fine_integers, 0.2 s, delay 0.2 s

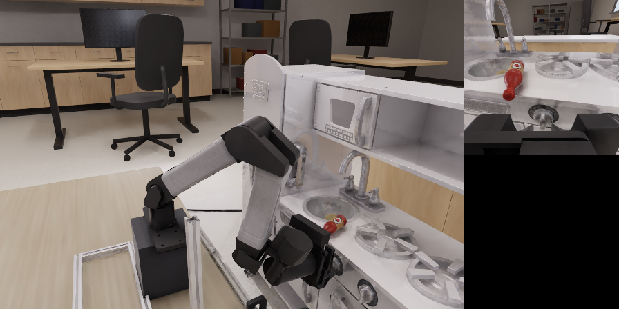R 349 -212 200, 97 17 -19, 17 -99 -2, 31. Camera -117 -695 734, 38 86 -35, 92 -40 0
34860,-21170,19979,-23303,-1854,-19119,3123

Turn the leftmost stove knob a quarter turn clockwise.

34854,-21162,19961,-23299,-1898,-19164,0
